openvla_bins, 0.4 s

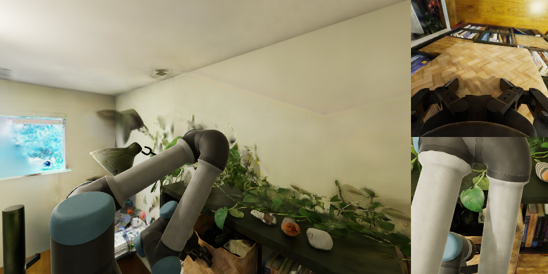R -14 529 692, 43 87 22, -74 20 64, 85. Camera 413, 3 -100 -5

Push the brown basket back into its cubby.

138 127 138 128 131 128 254
